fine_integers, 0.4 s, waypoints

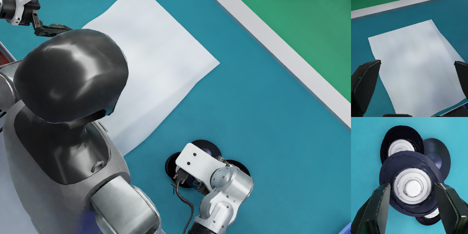R 192 -115 79, 3 46 -89, 96 25 16, 44. L 153 279 237, 75 -32 -58, -36 -93 5, 82. Camera -51 -319 1230, 22 27 -94, 78 -63 0
19238,-11479,7938,-16905,-22649,-5751,4395,15287,27898,23740,25816,-4443,13073,8180

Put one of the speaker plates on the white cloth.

19961,4598,5112,-15161,-23892,-2914,2900,15283,27906,23743,25821,-4442,13074,8180
